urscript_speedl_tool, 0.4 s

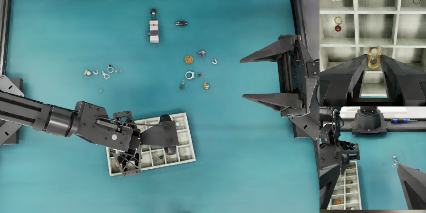R 169 520 161, -100 9 -1, -1 0 100, 64. L -81 756 45, -1 100 0, 18 0 -98, 14. Camera 794, 0 98 20, 100 0 0

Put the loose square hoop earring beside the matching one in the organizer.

speedl(in_tool([0.000, 0.000, 0.000, 0.00, 0.00, 0.00]), a=5) # right
rq_move(0) # right
speedl(in_tool([0.002, -0.002, 0.015, 0.00, 0.00, 0.00]), a=5) # left
rq_move(255) # left
